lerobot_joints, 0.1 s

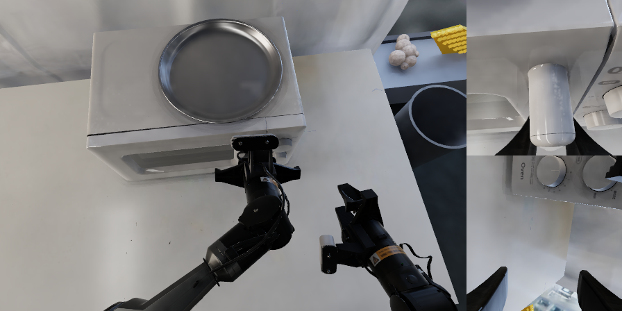R joints 5 57 -29 2 13 -91, 293 -253 205, 81 10 -58, 58 6 81, 53. L joints -52 129 -116 42 61 -66, 408 -92 183, 71 -3 -71, -7 -100 -3, 20. Camera 200 -29 785, 34 -3 -94, -10 -100 0
{"right_j1.pos": 5.3, "right_j2.pos": 56.7, "right_j3.pos": -29.0, "right_j4.pos": 1.6, "right_j5.pos": 13.0, "right_j6.pos": -91.1, "right_grip.pos": 53, "left_j1.pos": -51.6, "left_j2.pos": 129.0, "left_j3.pos": -116.4, "left_j4.pos": 41.7, "left_j5.pos": 60.6, "left_j6.pos": -66.1, "left_grip.pos": 20}

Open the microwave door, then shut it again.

{"right_j1.pos": 5.3, "right_j2.pos": 56.7, "right_j3.pos": -29.0, "right_j4.pos": 1.6, "right_j5.pos": 13.0, "right_j6.pos": -91.1, "right_grip.pos": 55, "left_j1.pos": -51.9, "left_j2.pos": 128.8, "left_j3.pos": -115.9, "left_j4.pos": 41.9, "left_j5.pos": 60.5, "left_j6.pos": -66.3, "left_grip.pos": 15}
